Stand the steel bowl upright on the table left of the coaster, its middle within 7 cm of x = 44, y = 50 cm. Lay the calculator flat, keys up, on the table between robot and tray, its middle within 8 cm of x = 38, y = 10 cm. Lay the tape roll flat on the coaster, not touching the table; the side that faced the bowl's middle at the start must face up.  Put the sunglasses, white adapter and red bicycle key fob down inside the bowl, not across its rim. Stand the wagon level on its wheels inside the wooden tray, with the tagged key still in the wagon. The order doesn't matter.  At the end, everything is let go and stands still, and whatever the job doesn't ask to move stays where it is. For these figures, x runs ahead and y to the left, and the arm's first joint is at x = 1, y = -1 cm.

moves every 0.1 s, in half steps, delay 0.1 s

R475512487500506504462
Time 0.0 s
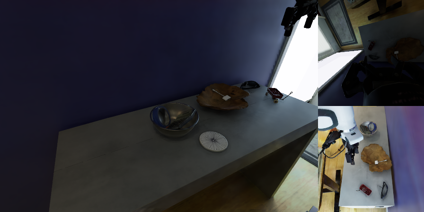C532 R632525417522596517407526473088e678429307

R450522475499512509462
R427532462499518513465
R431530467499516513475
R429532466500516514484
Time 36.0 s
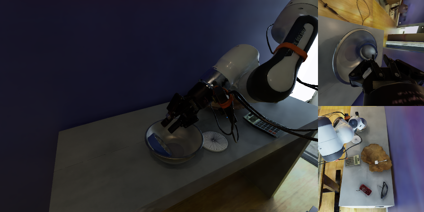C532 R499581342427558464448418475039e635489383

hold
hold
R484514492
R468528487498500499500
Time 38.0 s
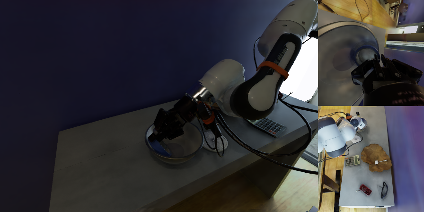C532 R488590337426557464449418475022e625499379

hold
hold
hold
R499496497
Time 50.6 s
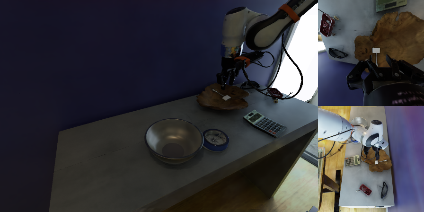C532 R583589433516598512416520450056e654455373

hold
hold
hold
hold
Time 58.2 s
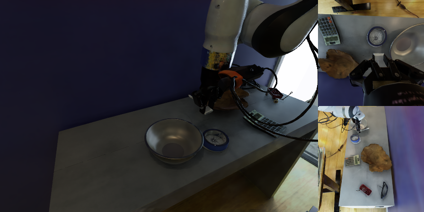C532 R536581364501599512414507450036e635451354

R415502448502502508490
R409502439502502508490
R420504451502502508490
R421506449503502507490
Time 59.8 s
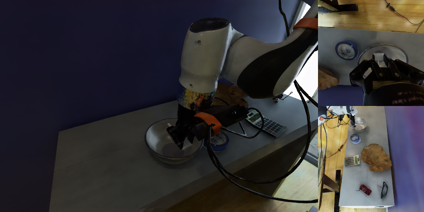C532 R515597338496599512413502450036e616466348

R462548504503500507490
R463538502503500507490
R463532502503500507490
R465530503505500508490
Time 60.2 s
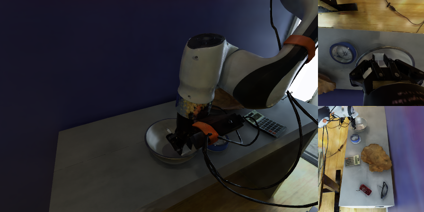C532 R515602338496599511413502450036e613470349

R465530506505500508490
R466532504505500508490
R466532504503500507490
R466528504503500507490
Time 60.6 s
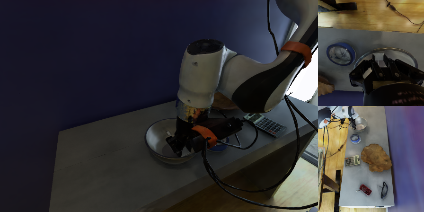C532 R514605338496599511413502450036e613472349

R466522504503500507490
R466518504505500508490
R466514504505500508514
R469512504506500506513
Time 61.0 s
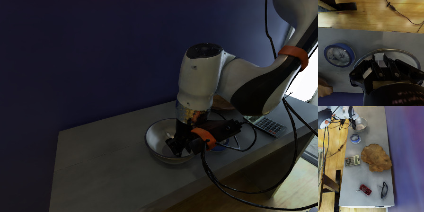C532 R514606339495599511413501450036e612473349

R475512503504500505513
R481508500502500504508
R490506501
R496502502
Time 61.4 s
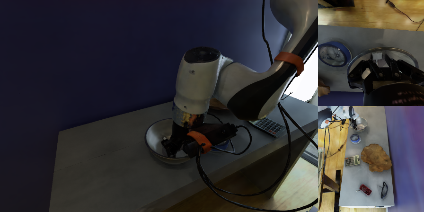C532 R510607338493599513413500450049e610475348

hold
R503498502
R504498500
R504498500
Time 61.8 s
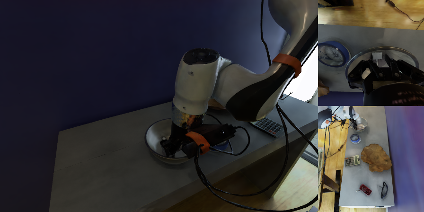C532 R510608339492599513413500450049e610475347

R504498500
R504498500
R504498500
R504498500
R504498500
R504498500
R504498500
R504498500
R504498500
R504498498
R504498498
R502496497
R501496498
R501496498
R501496498
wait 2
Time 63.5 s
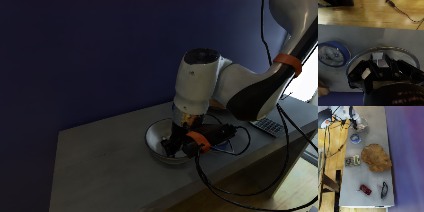C532 R510608339492599513413500450049e610475348

hold
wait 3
R500452500
R500404500
R507362504
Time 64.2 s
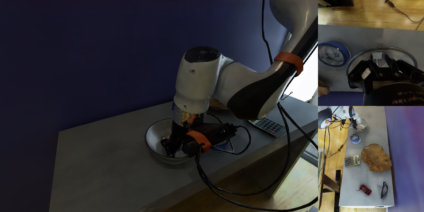C532 R509604338491599512413498450049e612472348

R518338509
R547364523500504493520
R570400536498506492520
R586434544498506492517
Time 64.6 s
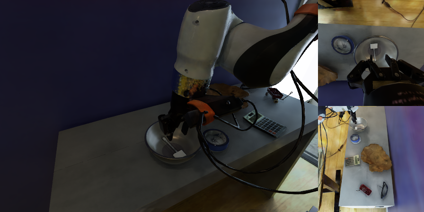C532 R510582341490599513412497452061e620461348

R595468552497508491508
R598486551495508492500
R595494549493508496500
R569496533494506498500
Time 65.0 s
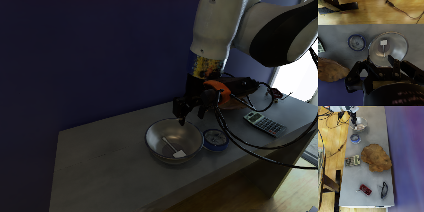C532 R523579350494599513410500457070e628453349

R567494533496506500500
R568492534496506500500
R574490540494508501500
R558488532494506501500
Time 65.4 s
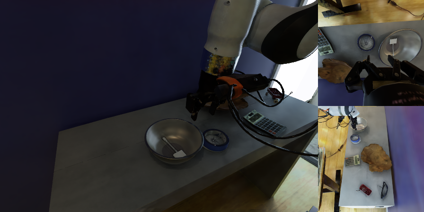C532 R534580356495599513408500461070e635448350

R560486536494506501500
R562486537494506501500
R570486543494508501500
R554488535496506502500e536470478
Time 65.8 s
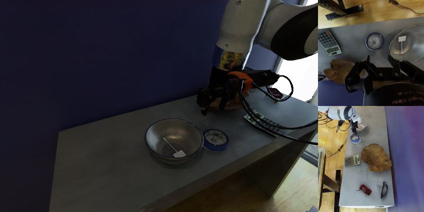C532 R544580363496599511406500465070e641444349

R557488537496506502500
R558486540496506502500
R566486549496508502500
R553486544498506503500
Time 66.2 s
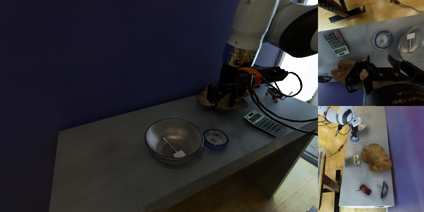C532 R554580369497599510405500469070e646441347

R555488547498506503500
R558488547496508502500
R564488553496508502500
R547488545498506503500
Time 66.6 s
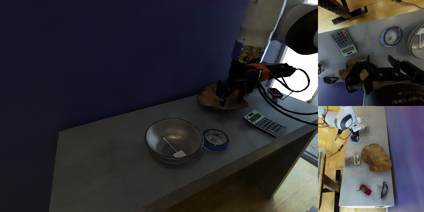C532 R565580376498600509404500474070e651438346

R549486546498506503500
R553486546498506503500
R561486553498508503500
R547486545500506504500
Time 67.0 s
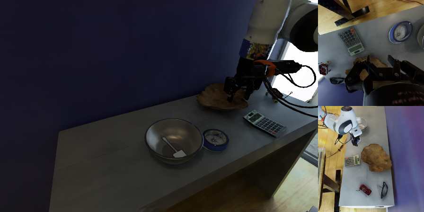C532 R574580383499600508402501478070e655436344

R548488548500506504500
R551488550498506503500
R560488555498508503500
R545488548500506504500
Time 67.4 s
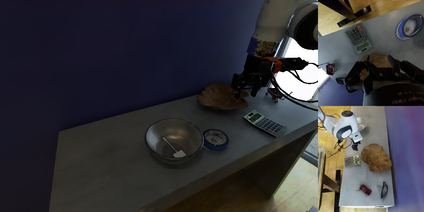C532 R584580389500600507402501483070e658435342

R547488552500506504500
R550488551498506506500
R558488558497508505500
R544488550500506504500
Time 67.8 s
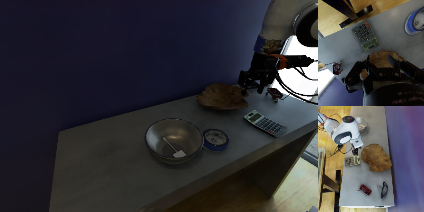C532 R594580396500600506401500487070e661434341

R546488554500506504500
R549488553500506504500
R556488560500506504500
R545488553500504504500
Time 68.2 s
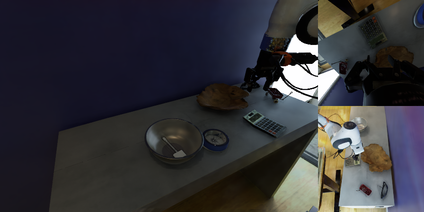C532 R604579402500600505400501492070e663433341

R546488554500506504500
R548490555500506504500
R558490561498508503500
R545490553498506503500
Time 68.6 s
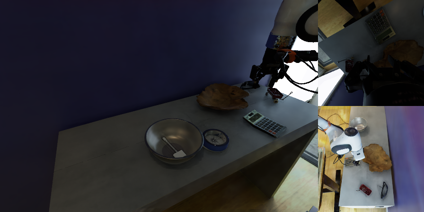C532 R613579409500600504400501496070e665433341

R548490555498506503500
R550490556498506503500
R557490563498506503500
R542488556498504503500
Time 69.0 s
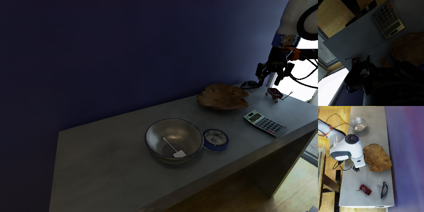C532 R624580415501600504400501501070e667433342

R545488560498506503500
R547488564497506505500
R555490569495508504500
R542492560495506504500
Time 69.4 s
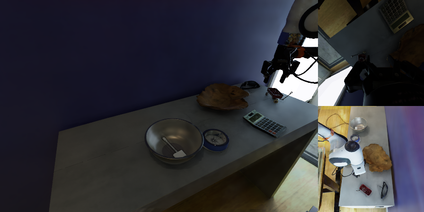C532 R633579422501600504400500505070e669433343

R545498563493506503500
R544502564492506505500
R551506569492506505500
R541508562492506505500
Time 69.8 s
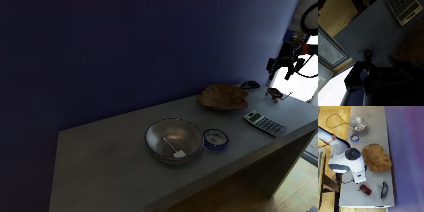C532 R642578427501600504400501509070e671433345

R533518557492504505500
R522526550493504503500
R516530546493502503500
R515528543493502503500
